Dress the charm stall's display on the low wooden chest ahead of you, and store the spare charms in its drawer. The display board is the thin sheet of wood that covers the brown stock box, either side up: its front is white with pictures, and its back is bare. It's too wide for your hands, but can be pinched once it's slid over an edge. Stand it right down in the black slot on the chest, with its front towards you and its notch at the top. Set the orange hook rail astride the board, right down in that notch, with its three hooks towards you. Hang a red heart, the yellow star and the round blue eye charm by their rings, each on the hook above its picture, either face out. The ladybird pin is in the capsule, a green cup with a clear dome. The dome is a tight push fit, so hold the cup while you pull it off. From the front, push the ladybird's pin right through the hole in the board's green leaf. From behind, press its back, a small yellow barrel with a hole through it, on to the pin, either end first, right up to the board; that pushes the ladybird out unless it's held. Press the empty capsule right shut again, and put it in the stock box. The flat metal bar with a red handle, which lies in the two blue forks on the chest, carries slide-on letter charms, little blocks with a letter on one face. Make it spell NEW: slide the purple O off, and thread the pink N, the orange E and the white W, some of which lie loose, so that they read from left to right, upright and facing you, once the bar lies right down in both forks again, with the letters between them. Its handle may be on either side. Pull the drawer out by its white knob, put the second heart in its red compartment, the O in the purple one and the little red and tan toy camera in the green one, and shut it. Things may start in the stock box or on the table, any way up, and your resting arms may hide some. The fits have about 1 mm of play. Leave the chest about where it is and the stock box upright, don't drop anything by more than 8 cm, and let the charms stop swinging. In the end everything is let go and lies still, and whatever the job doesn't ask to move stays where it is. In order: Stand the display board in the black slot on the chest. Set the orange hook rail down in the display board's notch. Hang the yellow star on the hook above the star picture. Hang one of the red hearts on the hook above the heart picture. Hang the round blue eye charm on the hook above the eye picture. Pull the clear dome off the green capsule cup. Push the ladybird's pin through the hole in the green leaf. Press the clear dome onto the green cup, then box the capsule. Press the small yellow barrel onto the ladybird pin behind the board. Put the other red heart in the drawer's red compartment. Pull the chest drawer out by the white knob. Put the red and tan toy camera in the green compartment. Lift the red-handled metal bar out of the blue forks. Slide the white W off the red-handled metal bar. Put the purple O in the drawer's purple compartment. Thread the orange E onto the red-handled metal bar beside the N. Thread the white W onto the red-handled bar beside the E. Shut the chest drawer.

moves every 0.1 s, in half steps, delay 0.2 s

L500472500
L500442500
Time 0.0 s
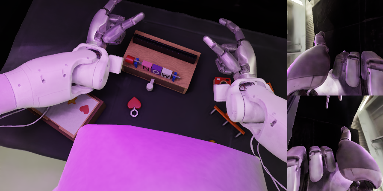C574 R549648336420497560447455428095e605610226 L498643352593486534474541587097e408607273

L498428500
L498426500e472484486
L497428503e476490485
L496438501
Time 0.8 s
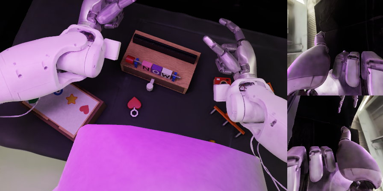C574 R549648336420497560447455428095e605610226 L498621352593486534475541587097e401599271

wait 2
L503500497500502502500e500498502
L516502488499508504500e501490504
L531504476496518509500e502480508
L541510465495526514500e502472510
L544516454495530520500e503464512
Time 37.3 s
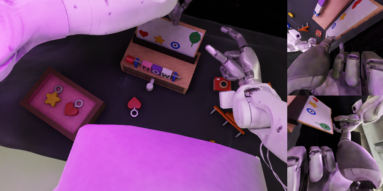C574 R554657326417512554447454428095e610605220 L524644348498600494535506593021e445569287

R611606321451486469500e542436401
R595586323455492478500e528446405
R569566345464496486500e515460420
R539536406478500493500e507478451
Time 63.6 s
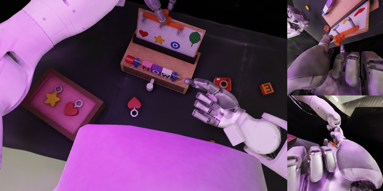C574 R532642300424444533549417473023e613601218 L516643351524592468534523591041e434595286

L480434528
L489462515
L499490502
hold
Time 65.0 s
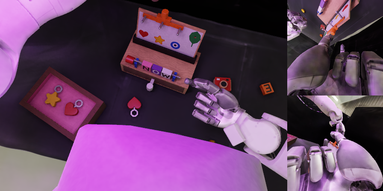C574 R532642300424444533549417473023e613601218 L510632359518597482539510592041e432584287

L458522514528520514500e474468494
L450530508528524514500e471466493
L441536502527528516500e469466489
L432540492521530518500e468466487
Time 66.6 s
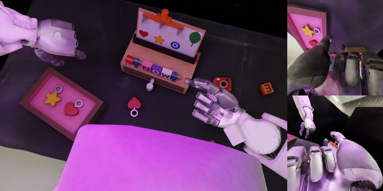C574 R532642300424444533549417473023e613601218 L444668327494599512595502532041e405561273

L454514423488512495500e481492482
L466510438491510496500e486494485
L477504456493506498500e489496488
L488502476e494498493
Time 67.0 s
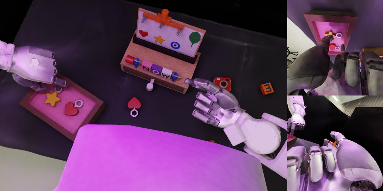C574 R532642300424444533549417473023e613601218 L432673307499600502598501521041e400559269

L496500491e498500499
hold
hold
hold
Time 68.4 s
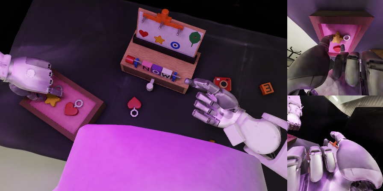C574 R532642300424444533549417473023e613601218 L430677304500600501598500520041e399562269

L500508500
L500508500
L500506500
L500506500
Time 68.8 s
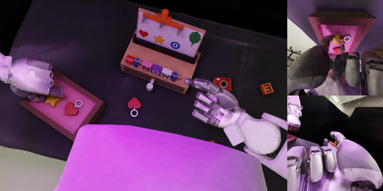C574 R532642300424444533549417473023e613601218 L430679304500600500598500520041e399564269

L500506500
L500506500
L500506500
L500506500e493510498
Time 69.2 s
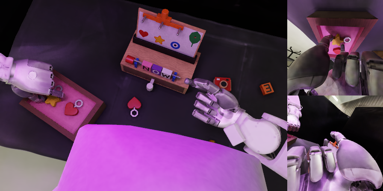C574 R532642300424444533549417473023e613601218 L430680304500600500598500520041e399565269

L500506500e493512496
L498508500
L498504500
hold
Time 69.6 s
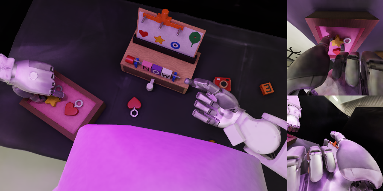C574 R532642300424444533549417473023e613601218 L430681304500600501598500520041e398566269

hold
hold
L500500500500500500460
L500500500500500500460
L500500500500500500478
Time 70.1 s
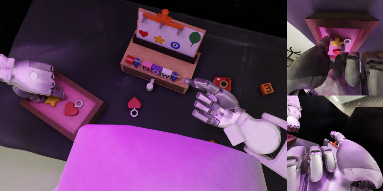C574 R532642300424444533549417473023e613601218 L430681304500600501598500520026e398566269

L500500500500500500478
L500500500500500500478
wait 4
L500466500
L500430500
L501452504
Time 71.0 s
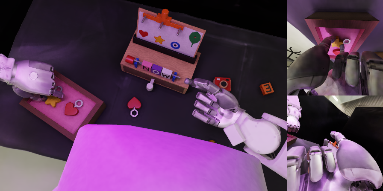C574 R532642300424444533549417473023e613601218 L430679304500600500598500520026e398565268

L500488502
hold
hold
hold
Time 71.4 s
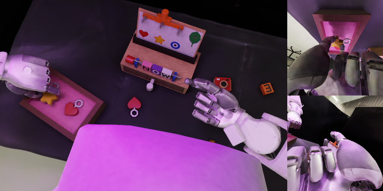C574 R532642300424444533549417473023e613601218 L430673304500600501598500520026e396560265

L508498506e502500501
L528494520508500500490e505498505
L554488536518500498490e510494508
L578478549524502496490e513494511
L598470556532504494490e517494512
L613458559537504491490e520492514
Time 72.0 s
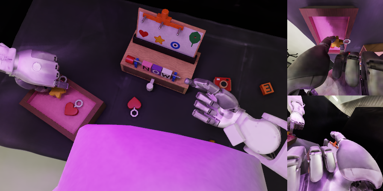C574 R532642300424444533549417473023e613601218 L439671310501600510598497520026e398560266

L621448557538504487490e520492514
L621440549539506484490e520494514
L614434538537506483490e519494512
L599436527531506484490e517494510
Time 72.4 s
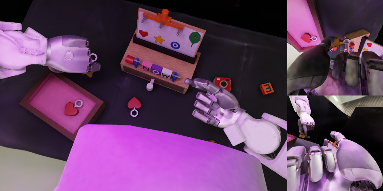C574 R532642300424444533549417473023e613601218 L467659324512591540597482513026e402558269

L578448516523504486490e512496507
L545468508514502490490e507498504
L515490503505502497490e502498501
hold
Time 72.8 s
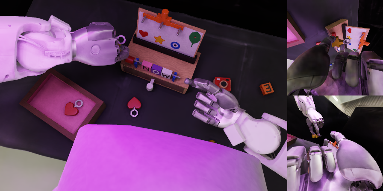C574 R532642300424444533549417473023e613601218 L483648328522580555595470506026e404557271

hold
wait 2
L528498512503498497490e515504513
L588492530512494491490e551518539
L635492531517492484490e575532554
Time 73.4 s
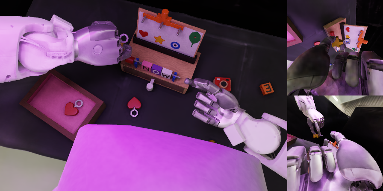C574 R532642300424444533549417473023e613601218 L486647329523579557595469506026e408558274

L617496515512494483490e562532543
L552502502504498491490e529518518
L508502500
hold
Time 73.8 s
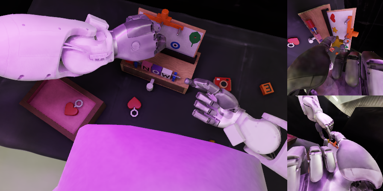C574 R532642300424444533549417473023e613601218 L507646333528571565591459507026e417563280

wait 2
L500502500
L500504502
L501506504502500500490
L502506501504502499490
L502506501e515494504
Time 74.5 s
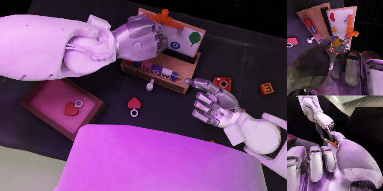C574 R532642300424444533549417473023e613601218 L507647334528571565591459506026e418563281

L500506502501500498490e515494504
L501504504
L501506504502500500490
L502504501
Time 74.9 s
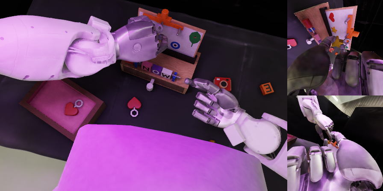C574 R532642300424444533549417473023e613601218 L507648335529569566590457505026e420563282

L500504502
L501504504
L503506503
L503506503
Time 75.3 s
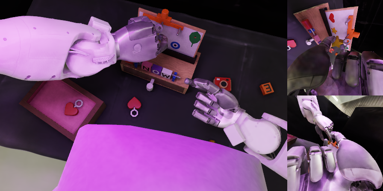C574 R532642300424444533549417473023e613601218 L507649335529569567590457505026e421564282

L501504504
L501504504
L503506503
L503506503
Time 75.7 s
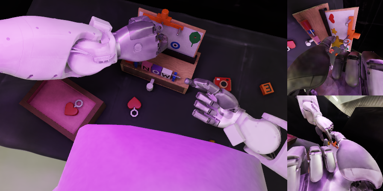C574 R532642300424444533549417473023e613601218 L508650336529569567590457505026e421565283

L503504503
L503504503
L501504504
L500504502
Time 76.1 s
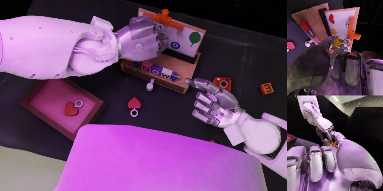C574 R532642300424444533549417473023e613601218 L508651337529569567590457505026e422565283

L502504501501500498490
L503504503
L501504504e511498503
L501504504502500500490e511498503
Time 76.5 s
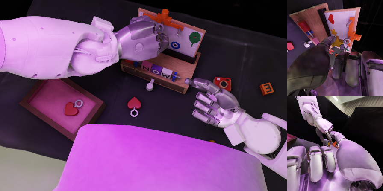C574 R532642300424444533549417473023e613601218 L509652337530568567590456505026e423566284

L503504505
L503506503502500500490
L503504503
L501504504502500500490
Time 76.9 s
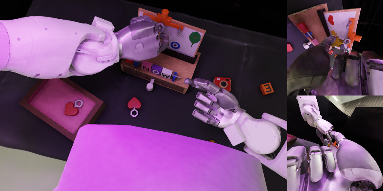C574 R532642300424444533549417473023e613601218 L509653338530567568590456504026e424566284

L501504504
L501504504
hold
hold
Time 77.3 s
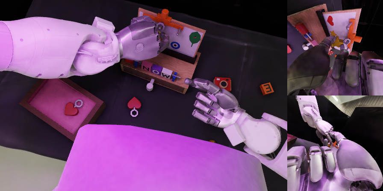C574 R532642300424444533549417473023e613601218 L509653339530566569590456504026e425567284

hold
L500500500502500500532
L500500500502500500532
L500500498500500500525
hold
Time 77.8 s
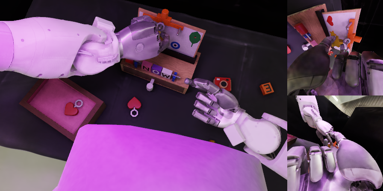C574 R532642300424444533549417473023e613601218 L509653339530566569589455503049e425568285

hold
hold
hold
L498464500
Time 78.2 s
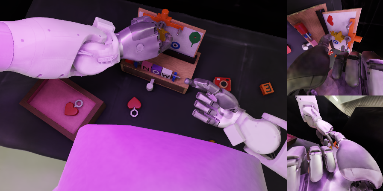C574 R532642300424444533549417473023e613601218 L509653339530566569590456503052e424566284

L496430501
L469430510
L444444514
L463470509
L492492502
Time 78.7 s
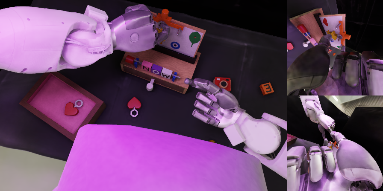C574 R532642300424444533549417473023e613601218 L503640340530566569590456503052e419560281

hold
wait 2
L495508495497502503500e500500500
L475532483490504511500e498498499
L448560465480506517500e495494495
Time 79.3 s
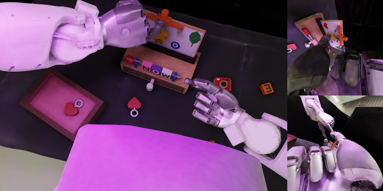C574 R532642300424444533549417473023e613601218 L502640340530566569590456503052e416559279

L425580446469508524500e492492494
L405588431464512529500e489492490
L391584415460512528500e487490489
L382574405455512527500e487490489
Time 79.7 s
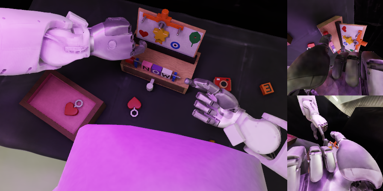C574 R532642300424444533549417473023e613601218 L488654331522582553596471504052e415557278

L381558399457512525500e487490489
L388542402460512520500e487490489
L402528409463510515500e487492491
L417516421470508511500e489492490
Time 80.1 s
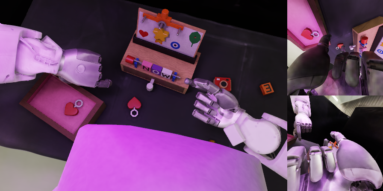C574 R532642300424444533549417473023e613601218 L460670307506598518600494500052e412555275

L438508439479506507500e492494492
L467502465489504505500e495496495
L489500488e500498498
hold
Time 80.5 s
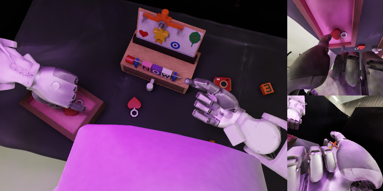C574 R532642300424444533549417473023e613601218 L446673294500600501600500496052e410554274

hold
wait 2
L500506502
L500514502
L500516500
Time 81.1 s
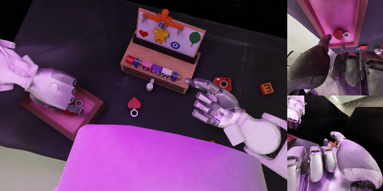C574 R532642300424444533549417473023e613601218 L446673294500600501600500496052e410554273

L500512498e476520494
L500510498e471522493
L498512500
L500510500
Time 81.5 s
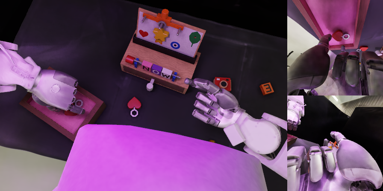C574 R532642300424444533549417473023e613601218 L446675294500600501600500495052e408557274

L500508498
L500508500
L500508500e489514497
L500506500e487514497
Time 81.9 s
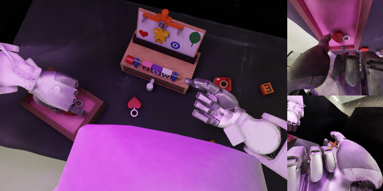C574 R532642300424444533549417473023e613601218 L446678294500600501600500496052e407559274

L498506499
L498508500
L500508500
L500506500
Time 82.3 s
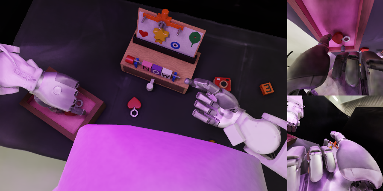C574 R532642300424444533549417473023e613601218 L446679294500600501600500496052e405561273

L500506500
L500506500
L500506500
L500506500
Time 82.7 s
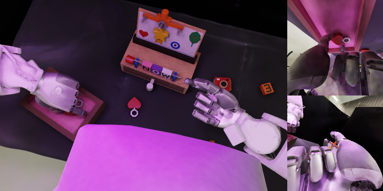C574 R532642300424444533549417473023e613601218 L446680294500600501600500496052e406562274

L500504498
Le493506498
hold
hold
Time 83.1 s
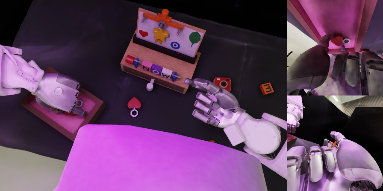C574 R532642300424444533549417473023e613601218 L446681294500600501600500496052e406563274

L500500500498500499460
L500500500498500499460
L500500500500500500467
L500500500500500500467
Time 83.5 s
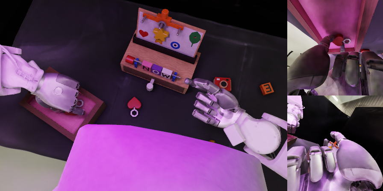C574 R532642300424444533549417473023e613601218 L446681294500600500600500496037e405563274

L500500500500500500467
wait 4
L498468499
L496436499
L484428492
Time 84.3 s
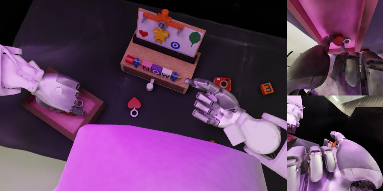C574 R532642300424444533549417473023e613601218 L446680294500600500600500495037e404562273

L470430477
L464432472
L462434472e504432456
L465438474e526428465
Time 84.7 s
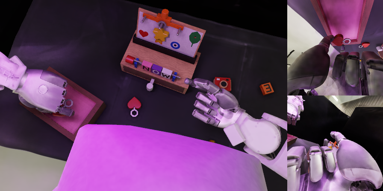C574 R532642300424444533549417473023e613601218 L441665290500600500600500495037e400551264

L463440474
L478466485
L496490501e513488501
Le512494507
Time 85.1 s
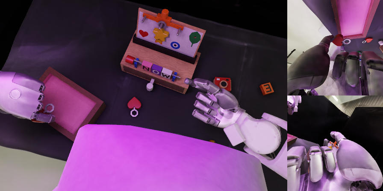C574 R532642300424444533549417473023e613601218 L434653284500600500600500496037e402538256

hold
hold
hold
L505502505e501502504
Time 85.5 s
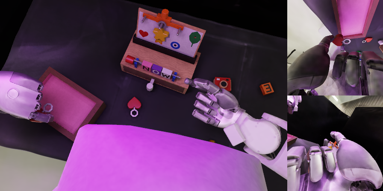C574 R532642300424444533549417473023e613601218 L434653284500600500600500496037e403538256

L519508520506498499490e503508512
L537514540512494497490e507514521
L555520559516492496490e510520531
L573522571521490493490e513528538
L589522579524488490490e514534540
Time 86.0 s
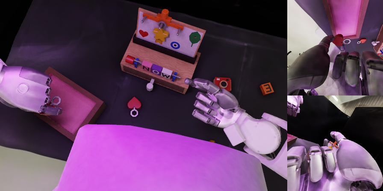C574 R532642300424444533549417473023e613601218 L442655293502600508600498499037e405541260

L603518586528486487490e515540544
L614508589530484480490e514544542
L616498589531482476490e514548540
L613488584531480474490e513550536
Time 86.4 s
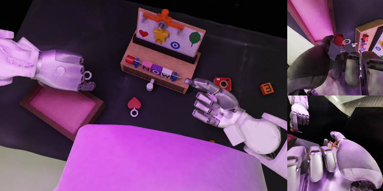C574 R532642300424444533549417473023e613601218 L464658312511595530599486509037e407548268

L605480575530480472490e512550532
L593470568528480471490e511548526
L576466560524480472490e509542520
L557468548519482477490e506536517
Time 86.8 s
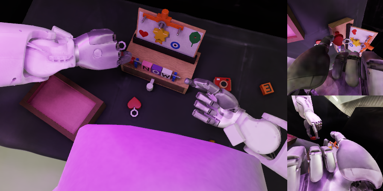C574 R532642300424444533549417473023e613601218 L487653329523581554591462518037e410558275

L541472533514486482490e505528511
L521484520507492488490e503516505
L508496506e500506502
hold
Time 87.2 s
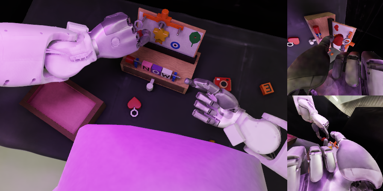C574 R532642300424444533549417473023e613601218 L496647337527571565583449522037e411564278

hold
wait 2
L502502501
L502504501
L501504504
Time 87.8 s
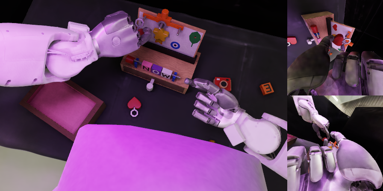C574 R532642300424444533549417473023e613601218 L496647337527571565582447522037e411565278

L501504504
L503504503
L503506503e494514501
L502504501e492514500
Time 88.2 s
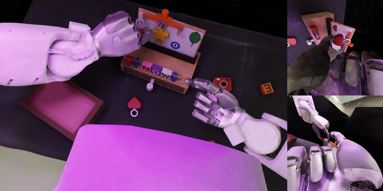C574 R532642300424444533549417473023e613601218 L496648338527571565582448522037e412566279

L500504502
L501504504
L501506504
L503506503
